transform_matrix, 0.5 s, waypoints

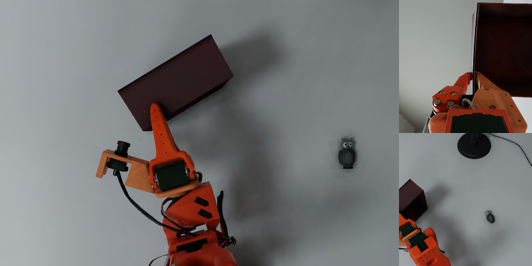R 222 70 128, 95 31 7, 7 2 -100, 3. Camera 190 33 606, 2 -2 -100, 2 -100 2
matrix: 0.307 0.068 0.949 0.222 -0.952 0.017 0.307 0.070 0.005 -0.998 0.070 0.128; gripper: 0.003

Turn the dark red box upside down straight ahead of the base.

matrix: 0.302 -0.255 0.919 0.231 -0.953 -0.086 0.289 0.067 0.005 -0.963 -0.268 0.105; gripper: 0.040
